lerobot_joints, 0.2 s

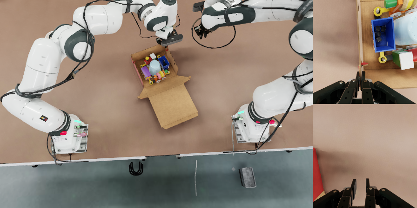R joints 0 4 27 -132 -2 135 16, 454 -282 169, -1 0 -100, 25 -97 0, 24. L joints -33 57 -30 -69 29 118 99, 467 -71 80, 0 0 -100, -26 96 0, 6. Camera -255 16 1139, 31 0 -95, -6 -100 -1
{"right_j1.pos": 0.4, "right_j2.pos": 4.4, "right_j3.pos": 27.3, "right_j4.pos": -132.3, "right_j5.pos": -1.8, "right_j6.pos": 135.5, "right_j7.pos": 15.7, "right_grip.pos": 26, "left_j1.pos": -33.4, "left_j2.pos": 56.8, "left_j3.pos": -30.4, "left_j4.pos": -69.0, "left_j5.pos": 28.5, "left_j6.pos": 118.2, "left_j7.pos": 98.7, "left_grip.pos": 7}

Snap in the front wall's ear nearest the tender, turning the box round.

{"right_j1.pos": 0.4, "right_j2.pos": 4.4, "right_j3.pos": 27.3, "right_j4.pos": -132.3, "right_j5.pos": -1.8, "right_j6.pos": 135.5, "right_j7.pos": 15.7, "right_grip.pos": 33, "left_j1.pos": -33.4, "left_j2.pos": 56.8, "left_j3.pos": -30.4, "left_j4.pos": -69.0, "left_j5.pos": 28.5, "left_j6.pos": 118.2, "left_j7.pos": 98.7, "left_grip.pos": 27}
